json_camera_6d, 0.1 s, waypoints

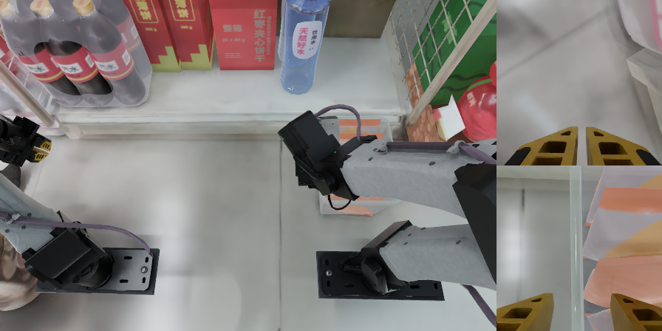R 150 4 717, 15 -6 99, 99 -4 -15, 38. L -479 -36 819, 16 22 96, 46 -88 13, 4. Camera 783, -3 -43 -90
{"right": {"position": [0.150, 0.004, 0.717], "rotation": [-0.046, -0.998, -0.051, 0.987, -0.037, -0.155], "gripper": 0.038}, "left": {"position": [-0.479, -0.036, 0.819], "rotation": [-0.871, -0.425, 0.247, 0.463, -0.877, 0.127], "gripper": 0.004}}

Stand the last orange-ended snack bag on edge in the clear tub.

{"right": {"position": [0.152, 0.012, 0.722], "rotation": [-0.053, -0.999, -0.011, 0.988, -0.051, -0.147], "gripper": 0.038}, "left": {"position": [-0.479, -0.036, 0.818], "rotation": [-0.876, -0.416, 0.243, 0.454, -0.882, 0.125], "gripper": 0.004}}
